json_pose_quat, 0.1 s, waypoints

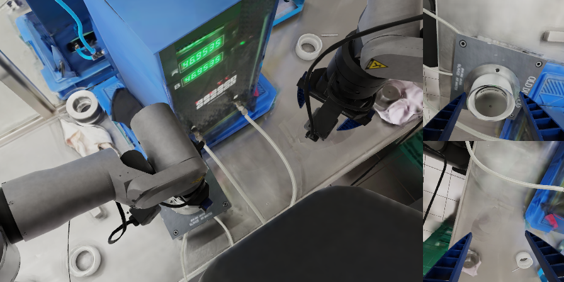R 264 -337 207, 1 2 -100, 92 39 2, 85. L 298 -17 124, 0 0 -100, 97 25 0, 85. Camera 140 17 860, 29 -18 -94, -54 -84 0
{"right": {"position": [0.264, -0.337, 0.207], "rotation": [0.001, 0.553, 0.833, 0.011], "gripper": 0.085}, "left": {"position": [0.298, -0.017, 0.124], "rotation": [0.001, -0.613, -0.790, 0.000], "gripper": 0.085}}

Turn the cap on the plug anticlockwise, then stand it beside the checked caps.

{"right": {"rotation": [0.002, 0.553, 0.833, 0.012], "gripper": 0.086}, "left": {"position": [0.297, -0.017, 0.120], "rotation": [0.002, -0.615, -0.789, -0.001], "gripper": 0.086}}
